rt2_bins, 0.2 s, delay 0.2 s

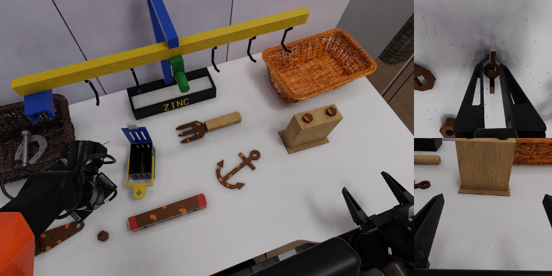R 127 -330 110, 100 0 -7, 0 -100 1, 97. L 331 251 13, 23 13 -96, 49 -87 0, 16. Camera 89 50 655, 43 -16 -89, -34 -94 0

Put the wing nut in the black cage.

0 128 128 128 128 128 128 0 130 120 143 127 122 128 255
